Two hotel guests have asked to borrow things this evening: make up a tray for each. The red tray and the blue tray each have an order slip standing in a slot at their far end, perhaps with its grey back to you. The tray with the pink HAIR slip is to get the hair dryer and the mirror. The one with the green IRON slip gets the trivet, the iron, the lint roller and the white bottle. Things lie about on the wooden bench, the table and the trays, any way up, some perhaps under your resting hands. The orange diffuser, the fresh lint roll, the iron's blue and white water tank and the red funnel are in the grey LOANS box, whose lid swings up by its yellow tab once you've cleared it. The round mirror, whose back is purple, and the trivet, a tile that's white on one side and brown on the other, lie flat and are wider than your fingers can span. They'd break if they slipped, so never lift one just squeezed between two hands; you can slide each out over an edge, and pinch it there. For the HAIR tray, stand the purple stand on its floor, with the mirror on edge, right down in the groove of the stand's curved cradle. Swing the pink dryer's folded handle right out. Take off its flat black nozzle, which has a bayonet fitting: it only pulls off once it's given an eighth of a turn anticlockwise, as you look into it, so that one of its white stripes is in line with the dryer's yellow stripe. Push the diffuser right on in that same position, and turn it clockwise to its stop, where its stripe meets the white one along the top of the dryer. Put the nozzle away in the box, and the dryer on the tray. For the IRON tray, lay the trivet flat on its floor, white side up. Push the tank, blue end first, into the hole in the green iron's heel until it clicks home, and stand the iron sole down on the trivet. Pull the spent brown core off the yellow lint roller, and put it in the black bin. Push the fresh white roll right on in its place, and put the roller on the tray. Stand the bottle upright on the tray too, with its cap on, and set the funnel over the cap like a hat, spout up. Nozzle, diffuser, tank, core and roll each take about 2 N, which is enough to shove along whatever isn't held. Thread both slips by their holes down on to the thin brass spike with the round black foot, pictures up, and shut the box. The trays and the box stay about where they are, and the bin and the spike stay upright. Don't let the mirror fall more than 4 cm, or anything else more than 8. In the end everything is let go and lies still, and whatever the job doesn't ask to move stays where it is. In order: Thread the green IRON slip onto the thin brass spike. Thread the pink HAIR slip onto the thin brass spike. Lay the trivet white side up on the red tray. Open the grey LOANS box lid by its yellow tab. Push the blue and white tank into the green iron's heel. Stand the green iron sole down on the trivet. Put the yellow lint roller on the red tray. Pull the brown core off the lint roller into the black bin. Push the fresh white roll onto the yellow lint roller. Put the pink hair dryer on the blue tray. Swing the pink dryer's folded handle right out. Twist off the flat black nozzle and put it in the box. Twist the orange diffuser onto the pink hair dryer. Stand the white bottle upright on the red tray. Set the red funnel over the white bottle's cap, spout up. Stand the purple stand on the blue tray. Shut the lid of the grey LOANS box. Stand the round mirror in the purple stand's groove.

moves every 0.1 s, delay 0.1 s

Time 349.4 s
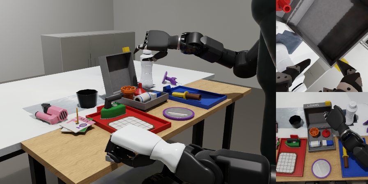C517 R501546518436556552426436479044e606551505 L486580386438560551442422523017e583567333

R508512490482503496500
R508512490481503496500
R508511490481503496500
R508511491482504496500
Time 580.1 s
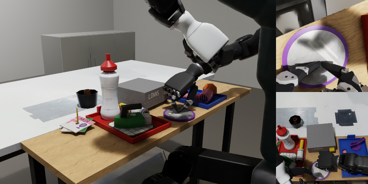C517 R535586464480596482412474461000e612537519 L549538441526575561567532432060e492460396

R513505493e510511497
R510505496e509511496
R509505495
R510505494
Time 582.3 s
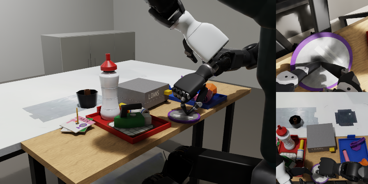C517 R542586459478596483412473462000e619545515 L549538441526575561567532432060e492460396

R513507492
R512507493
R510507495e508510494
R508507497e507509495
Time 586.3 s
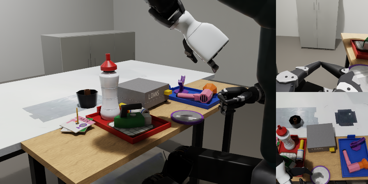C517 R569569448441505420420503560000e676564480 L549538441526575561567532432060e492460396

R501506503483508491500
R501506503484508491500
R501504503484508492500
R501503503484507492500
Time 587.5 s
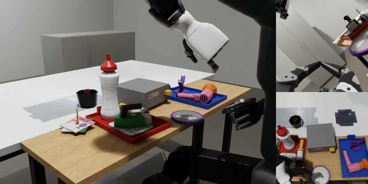C517 R569576449418481446451572549000e682565466 L549538441526575561567532432061e492460396

R496505505486505491500e495501509
R495505505485505491500e493501514
R494505505486503491500
R492505509487504492500
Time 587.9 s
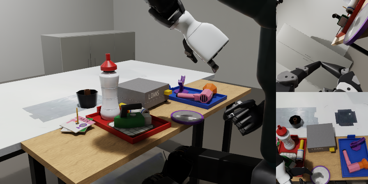C517 R569579449412481456466589531000e681566467 L549538441526575561567532432061e492460396

R491506508487505492500
R490506506486505491500e487503517
R489506506485504491500e484502523
R488505509488503493500
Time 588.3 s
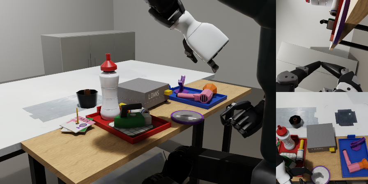C517 R566583450407485467481598510000e677567469 L549538441526575561567532432061e492460396

R490503511495503496500
R491503508498502498500e488500518
R492504507498501499500e488499521
R492504508499500499500
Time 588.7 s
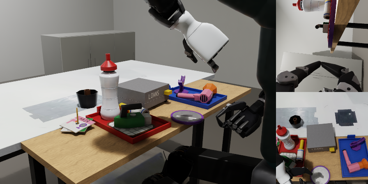C517 R563585451405487471486599499000e673568474 L549538441526575561567532432061e492460396

R492504510500501498500
R492504508499501498500
R492504508498502499500e490500512
R493502507e491499512
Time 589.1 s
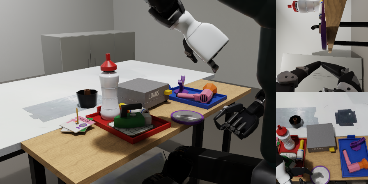C517 R562587452405489472489599496000e671568478 L549538441526575561567532432061e492460396

R495500505
R497499506
R498499505
R499499505
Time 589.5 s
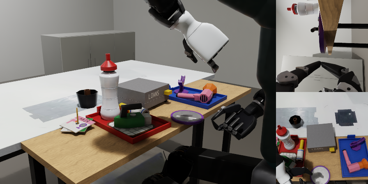C517 R560588453404489473489599496000e669568480 L549538441526575561567532432061e492460396

R499499505
R499499504
R499500502
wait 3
R497500500500500499536
R494499501500500499536
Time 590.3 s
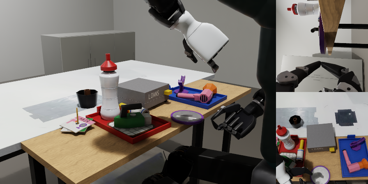C517 R560588453404489473490599496006e668568480 L549538441526575561567532432061e492460396

R489498500500500500520
R485497500500500501505
R484497499
R485497499
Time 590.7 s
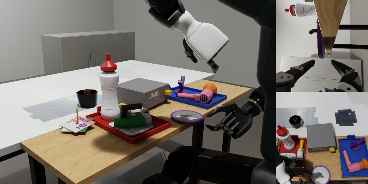C517 R557588454404490473491599496029e665569481 L549538441526575561567532432061e492460396

R487498499
R489498499e488502505
R490498499e489501505
R491498499
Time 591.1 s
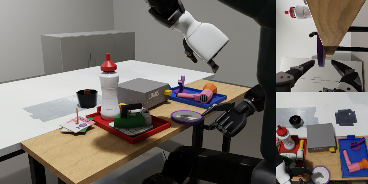C517 R552588455404489474490599497029e661570482 L549538441526575561567532432061e492460396

R491498499
R493499498
R496499498
R498500498
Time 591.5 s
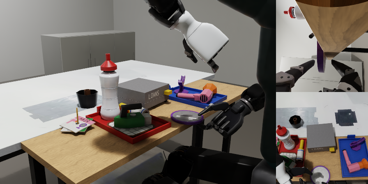C517 R550587455404489473490599497029e658570482 L549538441526575561567532432061e492460396

hold
hold
hold
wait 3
R500499500500499500467
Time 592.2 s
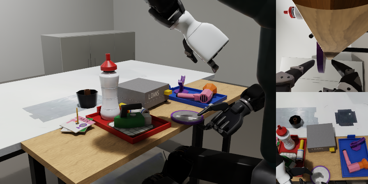C517 R549587454404489473490599497029e658571482 L549538441526575561567532432061e492460396

R500498500500499500467
R500498501500500500494
hold
hold
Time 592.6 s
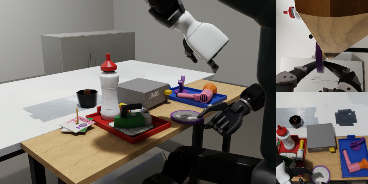C517 R549587454404489473490599496007e657571482 L549538441526575561567532432061e492460396

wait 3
R501495500
R500490500
R500484501
R499481502
R499482504
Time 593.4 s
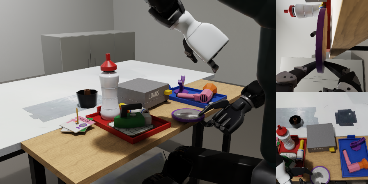C517 R550584453404490472491600495007e657571483 L549538441526575561567532432061e492460396

R499484503
R499490503
R498494502
R499497502
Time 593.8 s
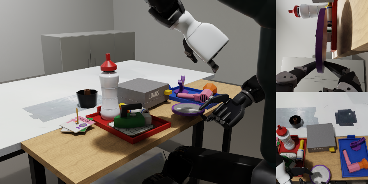C517 R550580454404490472491599496007e656570484 L549538441526575561567532432061e492460396

R499497502
R499498502
R499498502
R500499501
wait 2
R501488504504497501498
R501476507507495502498
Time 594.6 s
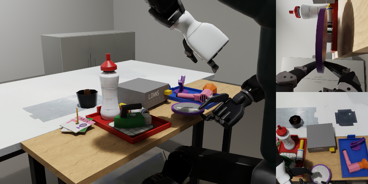C517 R550579454404490472491599496007e656569486 L549538441526575561567532432061e492460396

R501472511512491503498
R501476512515488503498
R501480516517487503498
R501482517518487504498
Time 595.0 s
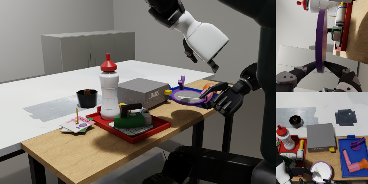C517 R551570458409492459487599509007e653564496 L549538441526575561567532432061e492460396

R501484518518487504498e489460548
R501485518517488503498e488455548
R501486520519488503498
R500485521519488503498
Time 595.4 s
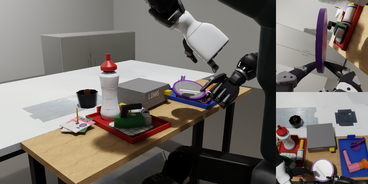C517 R552565462418499443480594527007e650551512 L549538441526575561567532432061e492460396

R500487520518487503498e490452534
R500488521518488503498e490449532
R499488525520489503498
R498487525519489503498
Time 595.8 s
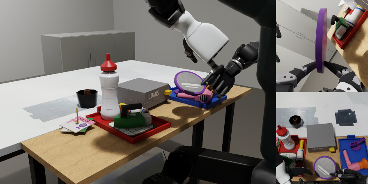C517 R553560467429510430470586542007e647535523 L549538441526575561567532432061e492460396

R499489523518488502498
R500490522518489502498e492453517
R499490523518489502498e491450515
R498486525519489503498
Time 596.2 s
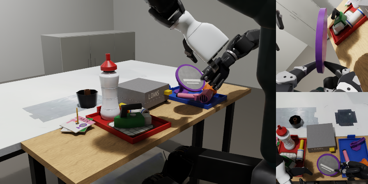C517 R554558473442525423460574554007e644520529 L549538441526575561567532432061e492460396

R497485527519489504498
R498487525518489502498
R498489526518489501498e490451504
R497486526519489503498
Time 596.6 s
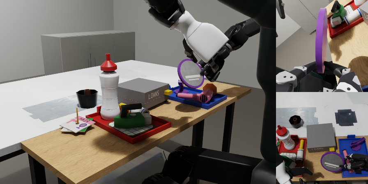C517 R555555481455542421448560561007e642504533 L549538441526575561567532432061e492460396

R496485527519489503498
R497487526518489502498e493461498
R498488527518489501498
R497486527517489502498
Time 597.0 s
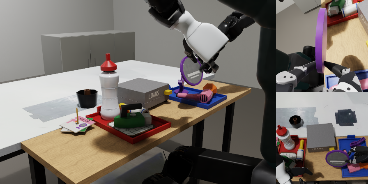C517 R556552489467559426436544563007e639490533 L549538441526575561567532432061e492460396

R496487529517490502498
R498490530517490500498e493468494
R499491530517489499498e491467493
R496486531517488501498
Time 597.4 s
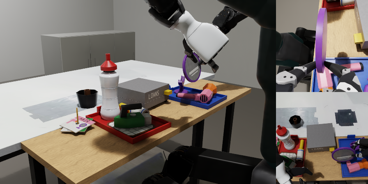C517 R557550499479574437426530560007e637480532 L549538441526575561567532432061e492460396

R494485531516488501498
R496490532516488500498e489477493
R496493534516488499498e487479493
R495491535516487499498
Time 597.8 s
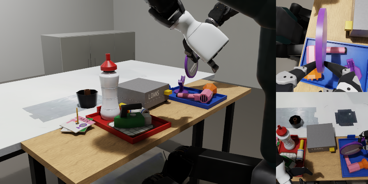C517 R557547511490587451416519551007e635472530 L549538441526575561567532432061e492460396

R492492537515487499498
R493497538513488498498
R495500525508493498498
R494503520506495499498
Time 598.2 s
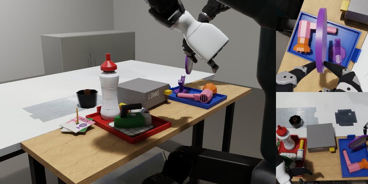C517 R556545525499594467408512537007e630469528 L549538441526575561567532432061e492460396

R494506520507493498498
R494507521506494498498
R495507516505495498498
R498507510503497499498
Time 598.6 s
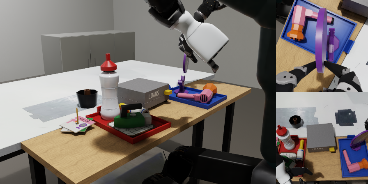C517 R553545532502597476405510530007e626469528 L549538441526575561567532432061e492460396

R497508507
R497509507
R497510507
R497510505
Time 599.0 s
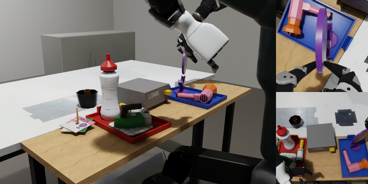C517 R552547534503597477404509528007e624471528 L549538441526575561567532432061e492460396

R497509505
R497509505501500498498e496513503
R498508505e498513503
R499508503
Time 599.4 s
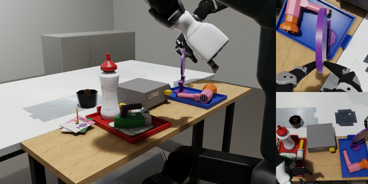C517 R551549536504597478404510527007e623474529 L549538441526575561567532432061e492460396

R502507503
R501504502
R500502502
R500503502
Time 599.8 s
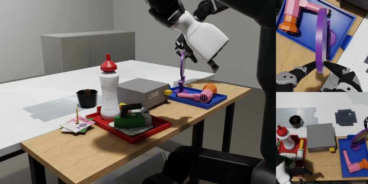C517 R551550536504597477404510527007e622475529 L549538441526575561567532432061e492460396

R500503502
R500502502
hold
hold
hold
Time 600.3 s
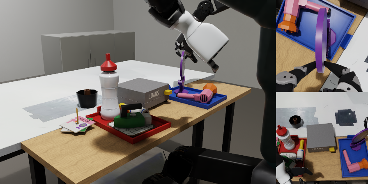C517 R551550536505597478404511527007e622476529 L549538441526575561567532432061e492460396

hold
R500503500
R500506500
R500508500500501500498
R500506500
R500506499
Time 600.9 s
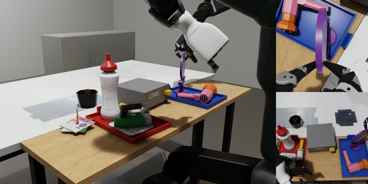C517 R551552537505597478405511528007e622477530 L549538441526575561567532432061e492460396

R500507499500501500498
R500506499
R501504498e502506502
R500502499e502505502
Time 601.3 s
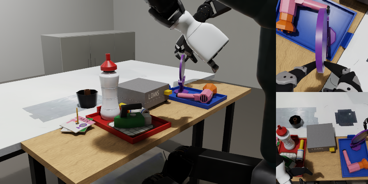C517 R550554537504598478405511530007e622478530 L549538441526575561567532432061e492460396

R501501498
R502501499
hold
hold
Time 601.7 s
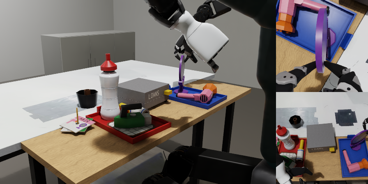C517 R550554536504597478405511529007e622479530 L549538441526575561567532432061e492460396

hold
R501500500499499500498
R501501500499498499498
R500503500
R499505500
R500506499
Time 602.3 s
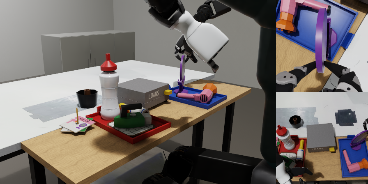C517 R551555537505597478405512529007e622479530 L549538441526575561567532432061e492460396

R500507499
R500500500500500500498
R500500500
hold
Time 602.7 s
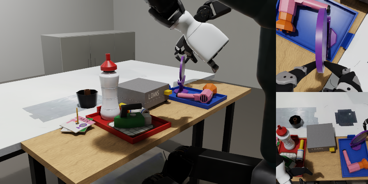C517 R551556537505597477405511529007e622480530 L549538441526575561567532432061e492460396

hold
R499499499500501500498
R499498500500502500498
hold
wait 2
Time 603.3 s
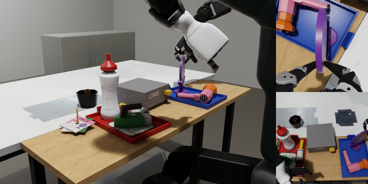C517 R551556537505597478405512530007e622480530 L549538441526575561567532432061e492460396

hold
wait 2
R499502499
R498504498
R499505498
